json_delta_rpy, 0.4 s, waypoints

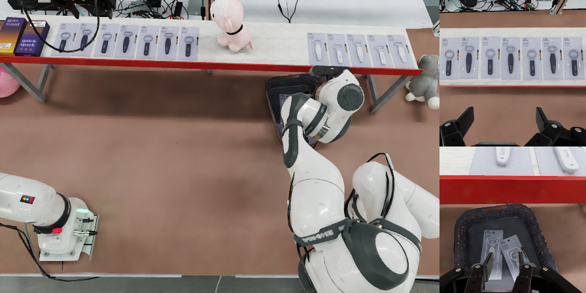R 427 -401 208, 58 -10 -81, -7 -100 7, 40. L 460 310 520, 24 0 -97, -2 -100 0, 88. Camera -165 -25 1075, 40 -2 -92, 0 -100 2

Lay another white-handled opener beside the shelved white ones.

{"right": {"position": {"x": -14.2, "y": -51.2, "z": -157.3}, "rotation": {"roll": 5.7, "pitch": 11.8, "yaw": 23.7}}, "left": {"position": {"x": 0.2, "y": -0.1, "z": 0.0}, "grip": 1.00}}
